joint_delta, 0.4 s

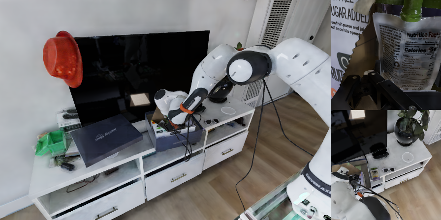R joints 19 58 -1 -84 -40 134 56, 668 131 553, 10 -44 -89, 13 89 -43, 70. Camera -40 615 1229, 74 -40 -53, -47 -88 1

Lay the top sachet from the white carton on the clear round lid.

R498500504499501500498501
